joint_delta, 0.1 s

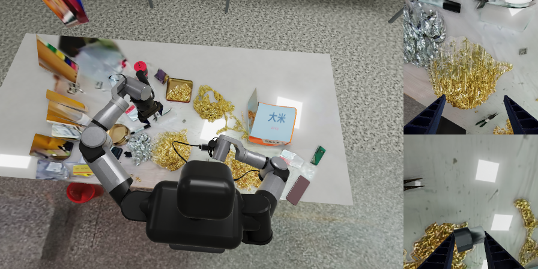R joints -50 -39 54 -118 -43 97 -105, 335 -101 76, 21 6 -98, 98 0 21, 38. L joints -95 68 -81 -72 109 88 19, 435 274 242, -5 -5 -100, 71 -70 0, 75. Camera 58 -12 1209, 30 2 -95, 8 -100 1

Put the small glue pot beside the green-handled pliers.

R462558537569501501459462 L500500500500500500500501
